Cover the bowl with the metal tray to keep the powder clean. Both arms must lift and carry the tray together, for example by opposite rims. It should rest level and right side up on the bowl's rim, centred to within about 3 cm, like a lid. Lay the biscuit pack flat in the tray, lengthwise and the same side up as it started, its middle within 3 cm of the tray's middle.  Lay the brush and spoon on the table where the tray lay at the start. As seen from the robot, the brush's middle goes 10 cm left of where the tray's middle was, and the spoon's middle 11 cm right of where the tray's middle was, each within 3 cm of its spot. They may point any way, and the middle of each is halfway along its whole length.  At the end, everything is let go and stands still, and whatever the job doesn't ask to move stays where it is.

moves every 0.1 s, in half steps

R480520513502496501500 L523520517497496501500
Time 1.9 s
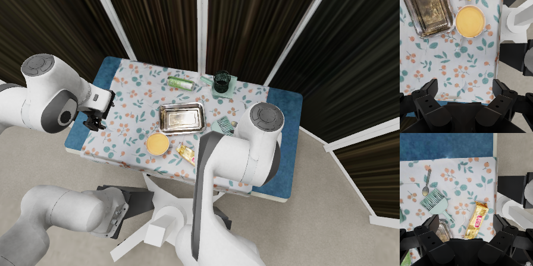C573 R537677289501600503473503404085e507596172 L414678319501600502477502403085e385595203

R460540527504494500500 L544540535496494500500
R425574548506488501490 L579574562491490499490
R398604561506484501490 L610602581486486500490
R382624568506484501487 L629620595480484502487
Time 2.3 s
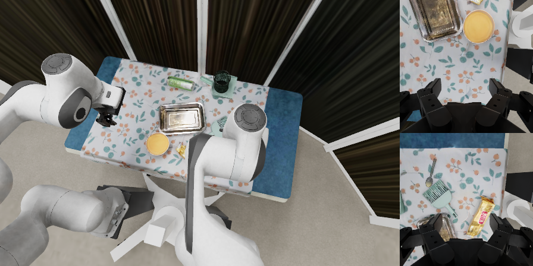C573 R528685295501600507480508402074e508594175 L422686325502600502481502402074e388592214

R377632572506484501494 L637630605478482501495
R379634573506484501490 L641632610478480501490
R381634574506484501494 L641632614478480501494
R380632576506484501490 L641630614478480501488
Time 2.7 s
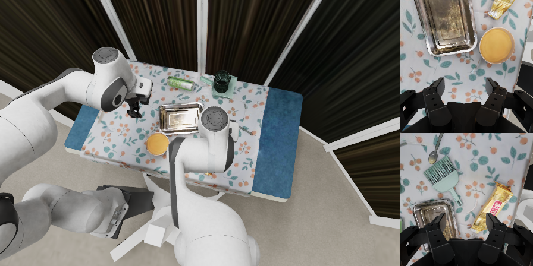C573 R513699304501599512489512401063e510590188 L438700337501600495488495401065e397587239

R380634576505484503494 L641630614480480502493
R378634577505486503490 L641630614480480502488
R378634582505486503494 L639632613482480503494
R378632586506484501490 L639632613483480504489
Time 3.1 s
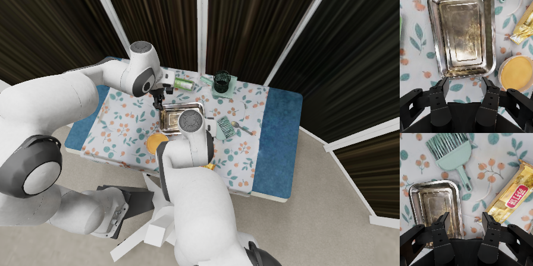C573 R496716314501598518498518402051e510588210 L457716351502599487497487401051e407594267

R377634588506484501494 L636634614483482504494
R403634572503488502494 L608632591485486505493
R428632554500494504500 L577630569487490506500
R459600536 L543594544491494506500
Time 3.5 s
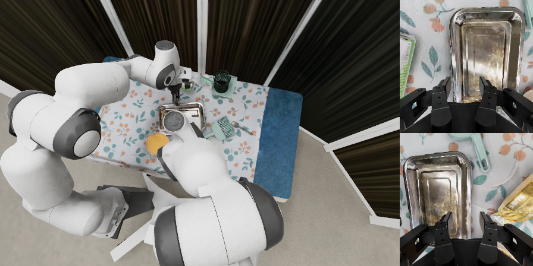C573 R481734323500598521507521402044e510593236 L474736364503598481504481402045e418610289

R480564525 L521558527494496506500
R491532518 L508524517497498505500
R493512515 L503504511499498506500
R494506510 L500500507499498506500
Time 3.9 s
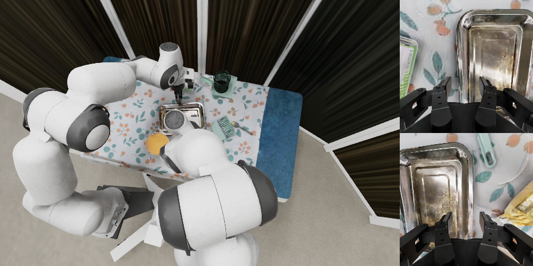C573 R480740325499598520506520402044e510596244 L476741366504598480505480402044e420615293

R494506506 L499502502499498506500
R494508501 L500506500
R497510501 L500508500
R499508502 L500510500
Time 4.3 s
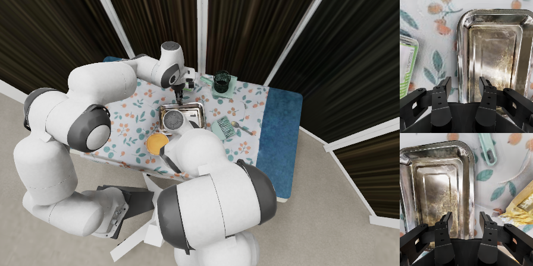C573 R479740326499598521506521402044e510596244 L476740366502598480506479402044e420616293

R499506502 L499508502
L499504502
hold
hold
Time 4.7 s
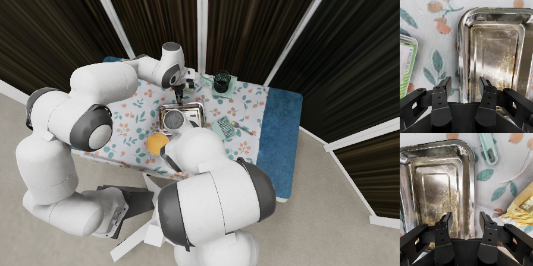C573 R479741326499598520506520402044e510597245 L476741367501598479507479402044e421617294

hold
hold
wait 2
R499520497 L499520497500504500500
R499542494500504500500 L502542497
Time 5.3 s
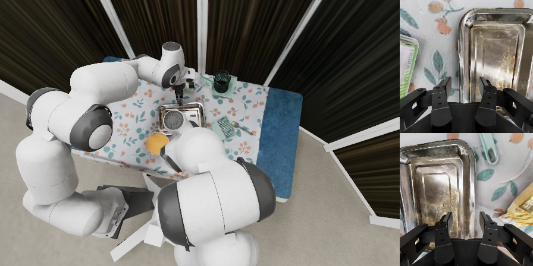C573 R479741326499598521506521402044e509597246 L476742367501598479506479402044e421617294

R499560494 L502560497
R496572495 L503572499
R496556500 L504558505
R497536505 L505538510
